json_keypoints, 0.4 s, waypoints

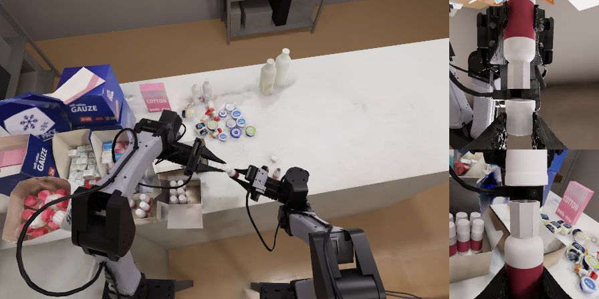R 328 -43 151, 39 91 -13, 90 -35 26, 21. L 323 -4 223, -22 -95 -21, 93 -27 24, 20. Camera 52 -23 878, 44 1 -90, 3 -100 0
{"right": {"points": [281.2, -152.9, 165.9, 309.4, -36.2, 145.6, 346.3, -50.4, 156.1]}, "left": {"points": [348.7, 110.6, 247.8, 341.6, -9.1, 227.5, 303.9, 1.6, 217.8]}}

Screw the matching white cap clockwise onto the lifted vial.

{"right": {"points": [281.1, -152.9, 165.4, 313.8, -38.0, 146.4, 341.4, -48.7, 154.2]}, "left": {"points": [347.2, 110.7, 244.7, 336.7, -7.7, 222.6, 308.4, 0.1, 215.0]}}
